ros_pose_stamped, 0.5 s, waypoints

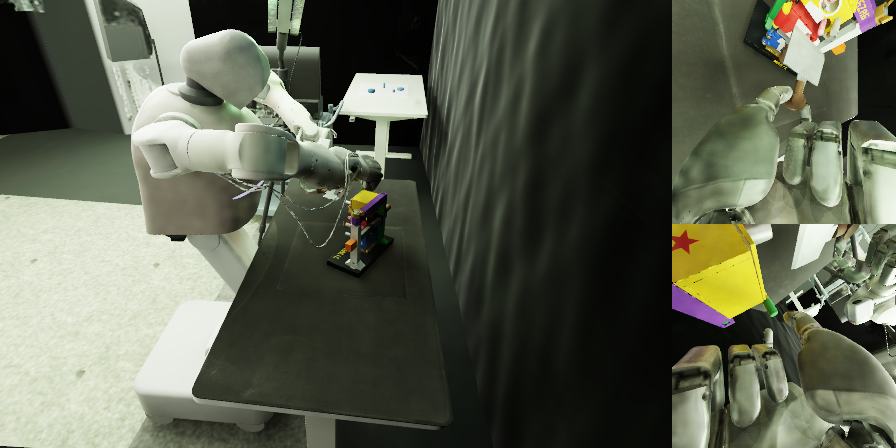R 476 83 249, -2 62 -78, -99 -10 -5, 29, tips -52 -76 196, -49 -112 195, -28 -79 96, -7 -84 89, 10 -90 78. L 321 143 174, 62 -63 -47, -70 -71 2, 23, tips -42 78 193, -41 109 193, -25 77 97, -6 79 93, 13 85 83. Camera 473 -1095 816, -6 84 -53, 100 7 0
right_pose: {position: {x: 0.4757, y: 0.0826, z: 0.2495}, orientation: {x: -0.706, y: 0.627, z: 0.229, w: 0.238}}
right_gripper: {position: 0.0291}
right_thumb: {thumb_x: -0.0519, thumb_y: -0.0758, thumb_z: 0.1958}
right_index: {index_x: -0.0494, index_y: -0.1123, index_z: 0.1950}
right_middle: {middle_x: -0.0276, middle_y: -0.0795, middle_z: 0.0962}
right_ring: {ring_x: -0.0071, ring_y: -0.0836, ring_z: 0.0890}
right_little: {little_x: 0.0100, little_y: -0.0901, little_z: 0.0785}
left_pose: {position: {x: 0.3212, y: 0.1431, z: 0.1742}, orientation: {x: 0.796, y: -0.323, z: 0.471, w: 0.201}}
left_gripper: {position: 0.0232}
left_thumb: {thumb_x: -0.0424, thumb_y: 0.0779, thumb_z: 0.1933}
left_index: {index_x: -0.0414, index_y: 0.1093, index_z: 0.1932}
left_middle: {middle_x: -0.0255, middle_y: 0.0770, middle_z: 0.0970}
left_ring: {ring_x: -0.0061, ring_y: 0.0786, ring_z: 0.0927}
left_little: {little_x: 0.0130, little_y: 0.0847, little_z: 0.0835}

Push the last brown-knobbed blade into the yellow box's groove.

right_pose: {position: {x: 0.4757, y: 0.0827, z: 0.2496}, orientation: {x: -0.705, y: 0.627, z: 0.229, w: 0.239}}
right_gripper: {position: 0.0308}
right_thumb: {thumb_x: -0.0518, thumb_y: -0.0762, thumb_z: 0.1957}
right_index: {index_x: -0.0492, index_y: -0.1117, index_z: 0.1948}
right_ring: {ring_x: -0.0071, ring_y: -0.0837, ring_z: 0.0889}
left_pose: {position: {x: 0.3457, y: 0.1199, z: 0.1474}, orientation: {x: 0.793, y: -0.327, z: 0.473, w: 0.201}}
left_gripper: {position: 0.0000}
left_index: {index_x: -0.0414, index_y: 0.1094, index_z: 0.1933}
left_ring: {ring_x: -0.0061, ring_y: 0.0786, ring_z: 0.0928}
left_little: {little_x: 0.0129, little_y: 0.0849, little_z: 0.0833}
